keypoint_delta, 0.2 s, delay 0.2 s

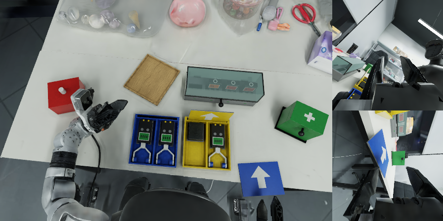R 283 652 -31, 21 19 96, 16 -97 16, 59. L -111 498 192, 79 -59 16, -25 -55 -79, 35. Camera 692, 0 94 35, 100 0 0

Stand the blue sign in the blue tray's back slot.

R480517496520498500505487499 L500500500499497496501502503
